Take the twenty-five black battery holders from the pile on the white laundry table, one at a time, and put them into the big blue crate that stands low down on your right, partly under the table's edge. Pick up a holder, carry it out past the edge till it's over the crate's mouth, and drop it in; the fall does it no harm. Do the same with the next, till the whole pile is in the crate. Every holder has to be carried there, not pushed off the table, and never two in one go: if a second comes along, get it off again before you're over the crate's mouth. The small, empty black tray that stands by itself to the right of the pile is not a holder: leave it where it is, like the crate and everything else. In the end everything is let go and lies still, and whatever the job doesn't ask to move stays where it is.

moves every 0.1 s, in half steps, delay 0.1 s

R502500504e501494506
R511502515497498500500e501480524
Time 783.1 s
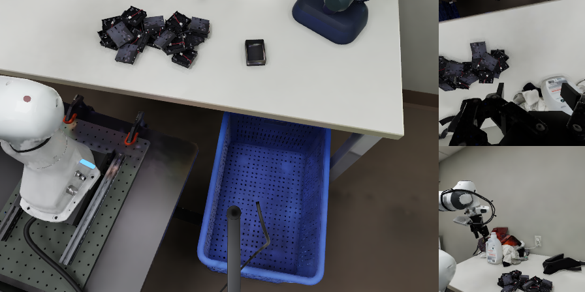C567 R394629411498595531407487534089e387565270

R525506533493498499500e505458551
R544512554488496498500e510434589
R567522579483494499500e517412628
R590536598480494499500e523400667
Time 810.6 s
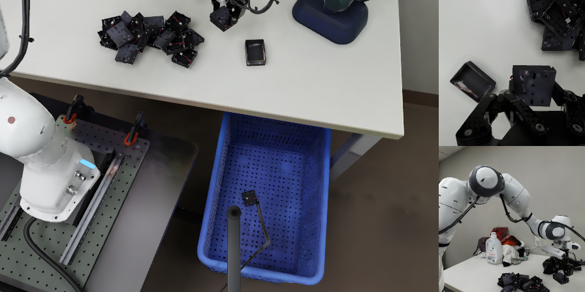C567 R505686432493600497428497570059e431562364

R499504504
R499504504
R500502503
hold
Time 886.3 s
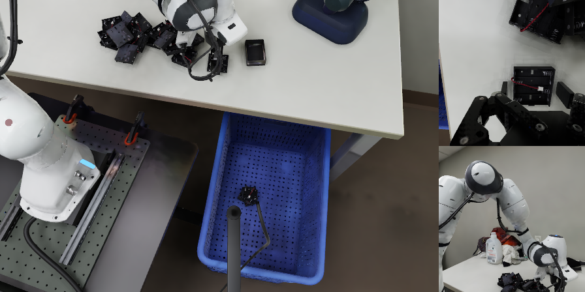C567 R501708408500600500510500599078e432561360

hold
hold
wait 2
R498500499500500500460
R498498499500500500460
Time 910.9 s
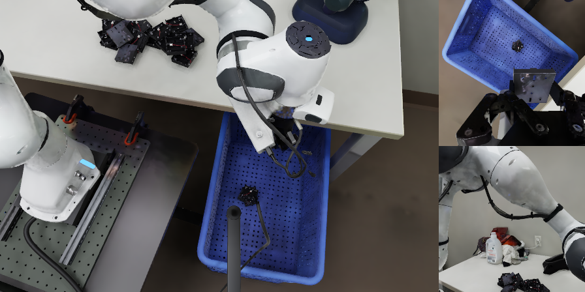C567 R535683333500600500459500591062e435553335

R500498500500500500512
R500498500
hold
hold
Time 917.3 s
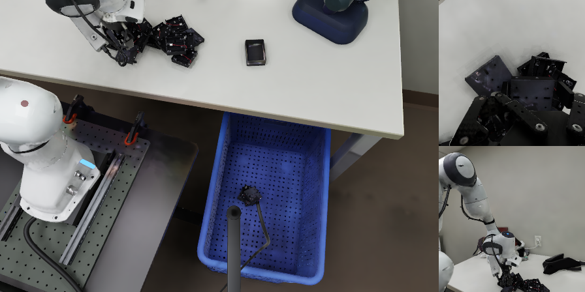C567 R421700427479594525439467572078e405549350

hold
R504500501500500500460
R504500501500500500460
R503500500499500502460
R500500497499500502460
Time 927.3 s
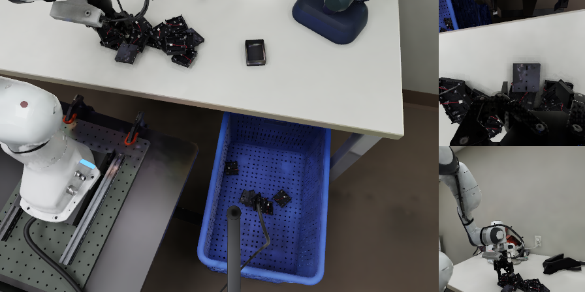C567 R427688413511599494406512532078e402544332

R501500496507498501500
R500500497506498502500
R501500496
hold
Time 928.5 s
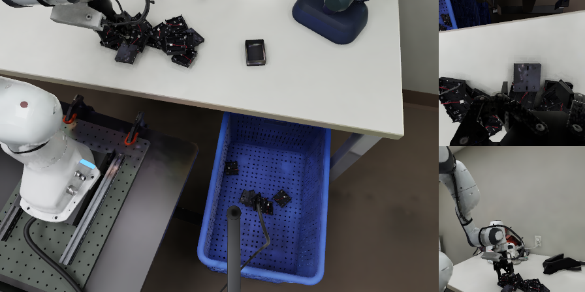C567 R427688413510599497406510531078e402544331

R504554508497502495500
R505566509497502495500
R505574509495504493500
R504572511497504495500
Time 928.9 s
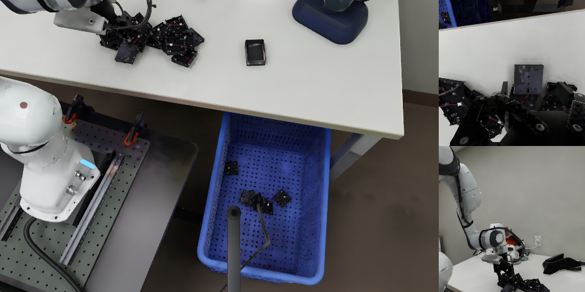C567 R428692413511599497405511530078e403545334

R504564511497504495500
R504554514497504495500
R506544515498504496500
R504538517498504496500
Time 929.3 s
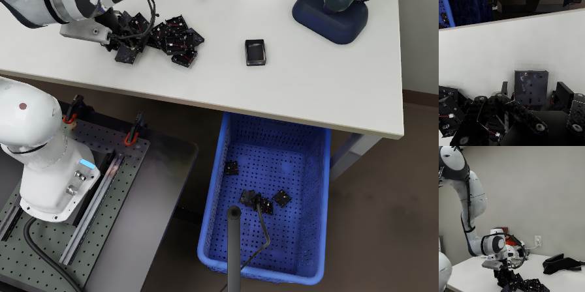C567 R428700412512599496406513530078e406546342

R506534515
R504534514
R505534512
R505532512
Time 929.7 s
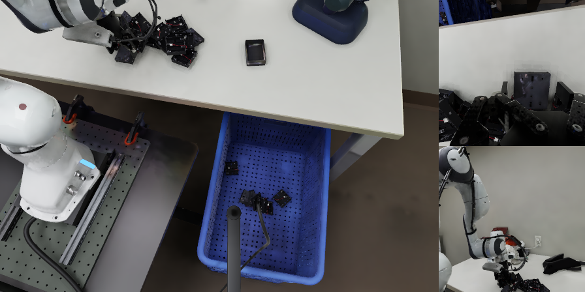C567 R428703412513599496406514530078e407547346

R505526512
R504520511
R504516511
R504514511
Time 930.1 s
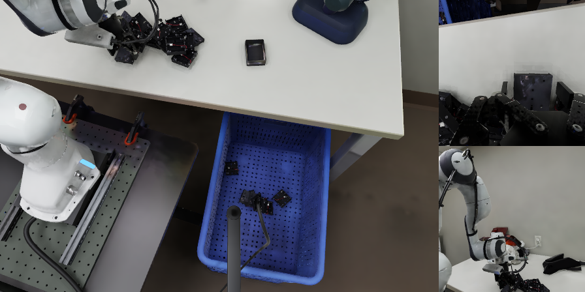C567 R429705413513599496406514530078e408548349

R502512510
R502510507
R500506503
hold
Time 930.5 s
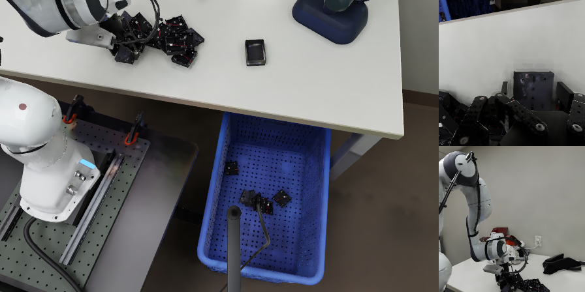C567 R429707414514599495406515532078e409549351

hold
hold
R498496499
R498496499
R498496499
R498496499
R498496499
R498496499
R498496499
R498496499
R498496499
R498496499
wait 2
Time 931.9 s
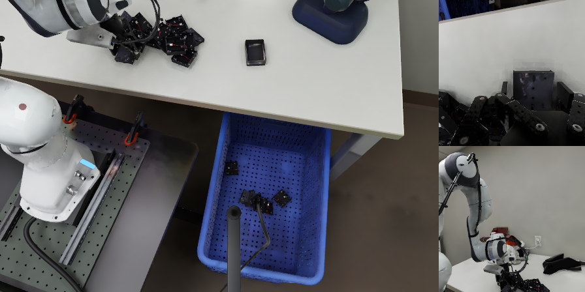C567 R429707414514599495406515532078e409549352

R498500496
R498500496
R498500496
hold
hold
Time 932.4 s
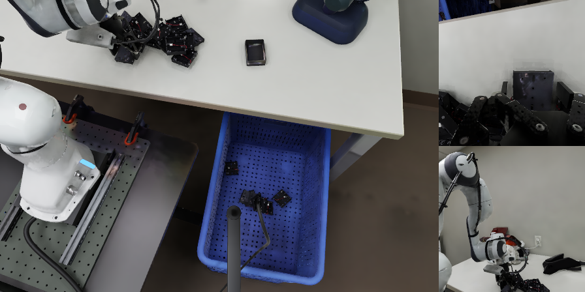C567 R429707414514599495406515532078e409549351

hold
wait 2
R501500498500500500460
R501500498500500500460
R501500498500500500460
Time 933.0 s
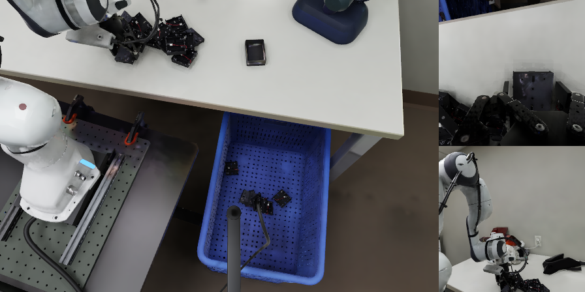C567 R429707414514599495406515532069e409549351

R500500500500500500460
R502500501500500500460
R502500501500500500460
R502500501500500500460
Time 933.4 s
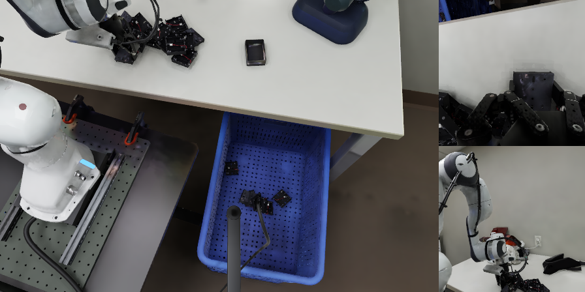C567 R429707414514599495406515532058e409549351

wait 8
R499468502
R499436502
R497406500
R494388498
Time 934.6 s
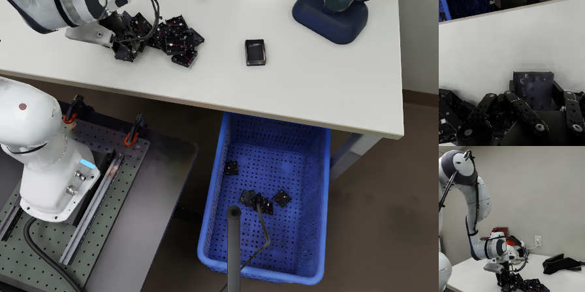C567 R430702415514599496407514533058e407548346

R491394492
R489408488
R490442484
R491470485
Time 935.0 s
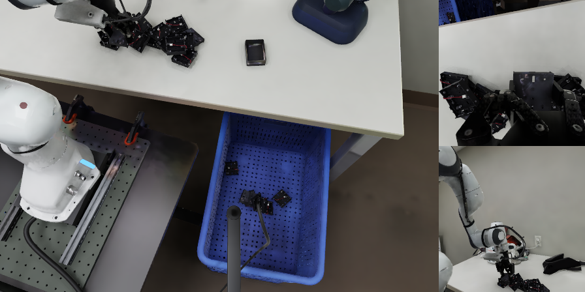C567 R429688416515599496407515533058e403545334

R493492486
R493502489
R493504489
R494504492
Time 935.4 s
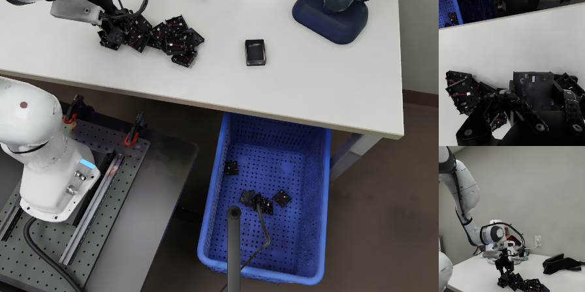C567 R429686415515599497407515532058e401544330

R497502495
hold
hold
hold
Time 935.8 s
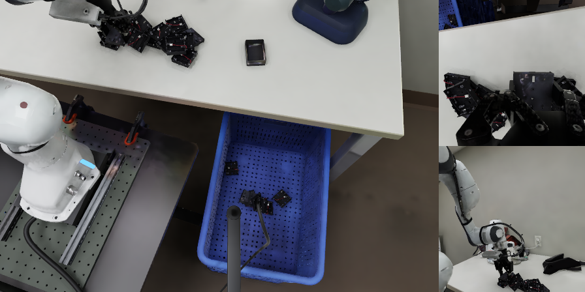C567 R428686414514599496406515532058e401544330

hold
hold
hold
hold
hold
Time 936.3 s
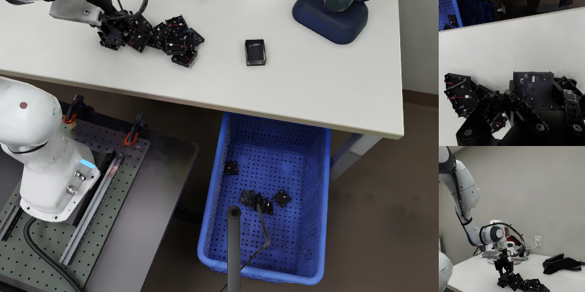C567 R428686414514599495406515532058e401544330

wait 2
R516498503499504502490e503500505
R567498501501516506490e516502516
R643496493500532510490e536506532
R734498470500550516490e560510550
R698504474499540514490e555510550
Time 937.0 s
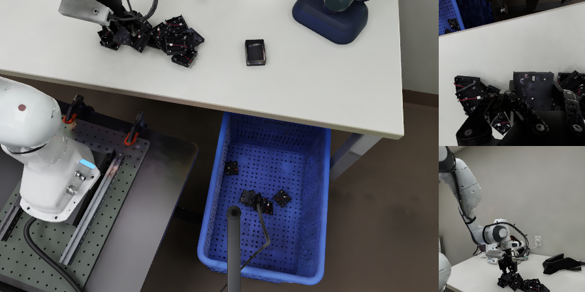C567 R439685413510599495409512541058e403544330

R748514437500548516490e574516561
R787520384501558514490e594524565
R729520401500546510490e579522555
R771520334499552507490e594528549
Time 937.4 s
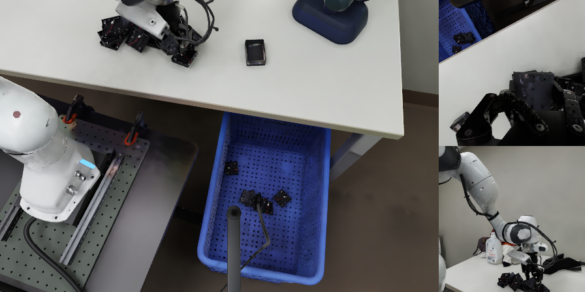C567 R475683401501600497423503563058e411545333

R679520383499536504490e572524541
R711518319500544503490e588530531
R721514257502550501490e598536519
R674512301499540502490e583532516
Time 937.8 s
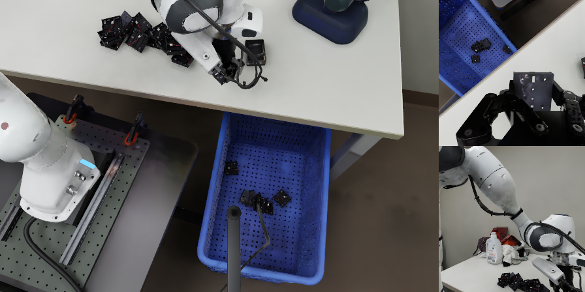C567 R507683377498600500440499580058e421548336

R662510268497538497490e585534507
R629508290495534496490e576534505
R599510330495526496490e566530508
R566512388494516501490e551524511
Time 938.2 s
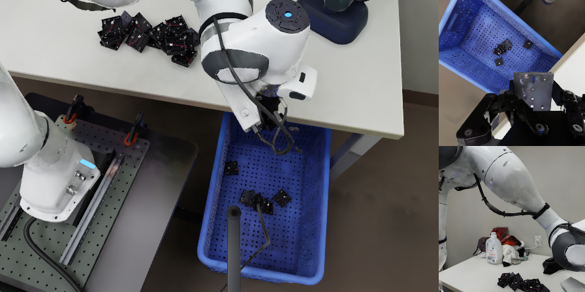C567 R529682342500600503457498590058e430551334

R539514449494508501490
R523516491493502502490
R516516503494500501490
R513516500
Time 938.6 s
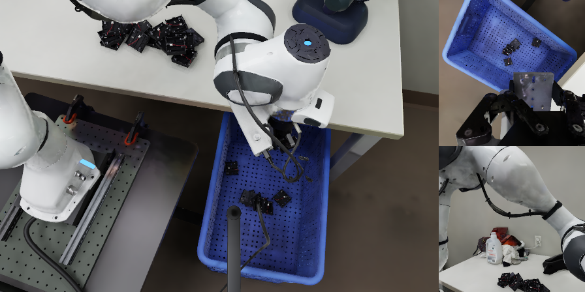C567 R534681332500600502461498592058e434552334

R511514496
R512514495
R509510495
R507506495
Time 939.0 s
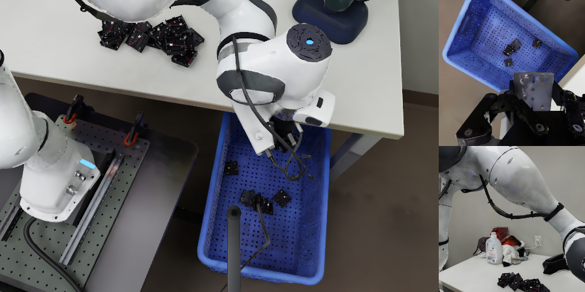C567 R535683332500600501461499592058e435553335

R504500498
R501498498
hold
hold
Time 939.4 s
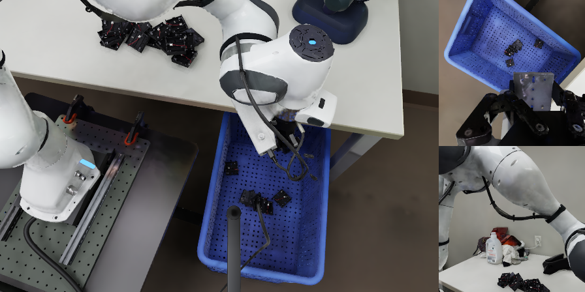C567 R536684332500600500461500592058e436554336

hold
hold
hold
hold
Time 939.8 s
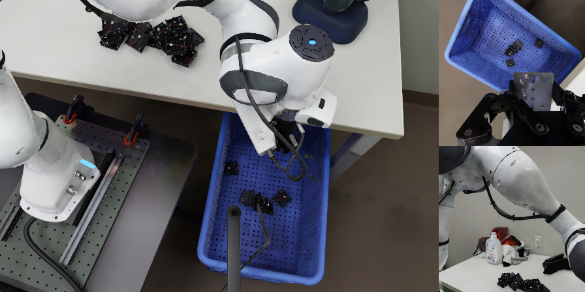C567 R536683332500600500462500592058e436554336

hold
hold
hold
hold
R496498502
R496498502
R496498502
R497498500
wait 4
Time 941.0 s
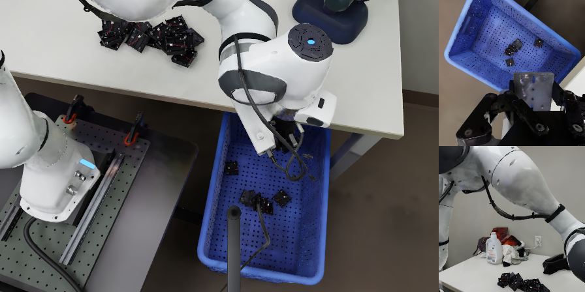C567 R536683332500600500462500592058e435554335

hold
R500500500500500500520
R500498500500500500520
R500498500500500500520
R500498500499500502512
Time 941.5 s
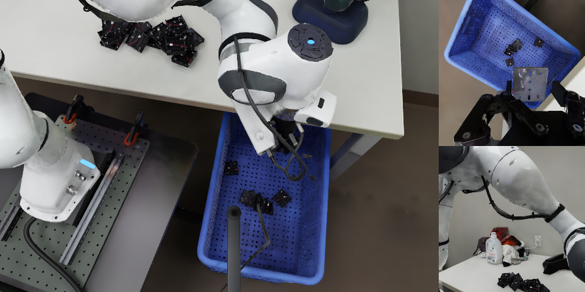C567 R536683332500600500462500592071e435553335

hold
hold
hold
hold
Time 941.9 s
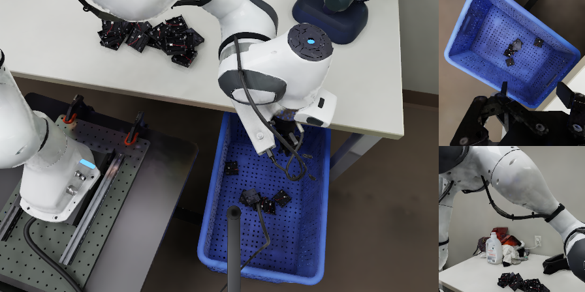C567 R536683332500600500462500593079e435553335

hold
hold
hold
hold
